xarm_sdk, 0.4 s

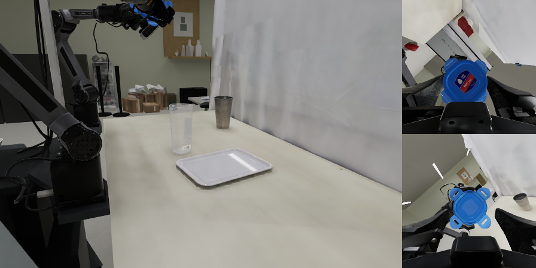R 211 -56 468, 35 94 1, 72 -26 -64, 98. L 220 -14 468, 23 -97 -4, 70 13 70, 88. Camera 48 -833 323, 36 88 -29, 93 -38 0
right.set_servo_cartesian([211.5, -56.0, 467.5, -89.5, -50.1, -20.7])
right.set_gripper_position(838)
left.set_servo_cartesian([219.6, -14.4, 468.4, 93.6, 45.4, 15.9])
left.set_gripper_position(752)

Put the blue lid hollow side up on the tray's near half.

right.set_servo_cartesian([215.9, -37.0, 470.7, -89.0, -49.6, -20.5])
right.set_gripper_position(850)
left.set_servo_cartesian([219.4, -14.6, 468.3, 93.6, 45.4, 15.9])
left.set_gripper_position(707)
